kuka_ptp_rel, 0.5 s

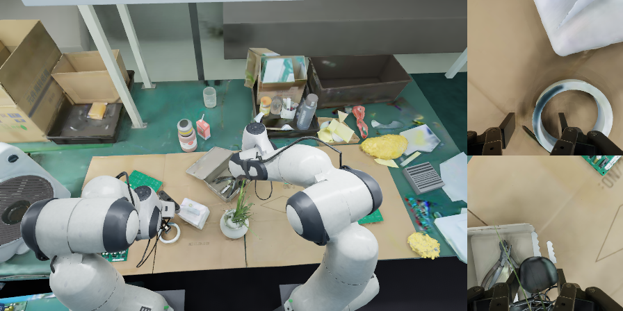R joints 20 15 0 -125 1 142 68, 535 -114 127, 2 0 -100, -76 -65 -2, 47. L joints -14 7 9 -166 -5 173 44, 342 290 21, 0 0 -100, -69 -72 0, 55. Camera -84 -9 1210, 56 -3 -83, -5 -100 0

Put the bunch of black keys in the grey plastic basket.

R: PTP_REL {A1 2.51, A2 11.62, A3 0.43, A4 9.43, A5 -0.44, A6 1.61, A7 -0.01}
R: GRIP(7.2)
L: GRIP(55.7)
